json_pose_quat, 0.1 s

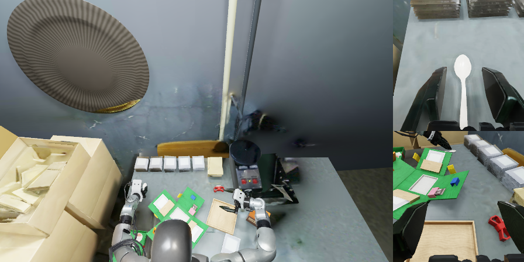R 298 -208 159, 36 86 -35, 93 -38 2, 81. L 433 242 33, 80 -11 -59, -13 -99 0, 40. Camera -50 -46 1071, 66 -4 -75, -4 -100 1
{"right": {"position": [0.298, -0.208, 0.159], "rotation": [0.312, -0.679, -0.463, -0.476], "gripper": 0.081}, "left": {"position": [0.433, 0.242, 0.033], "rotation": [0.032, 0.890, -0.057, 0.452], "gripper": 0.040}}

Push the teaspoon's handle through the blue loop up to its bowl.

{"right": {"position": [0.299, -0.208, 0.159], "gripper": 0.082}, "left": {"position": [0.433, 0.247, 0.034], "rotation": [0.024, 0.890, -0.057, 0.452]}}
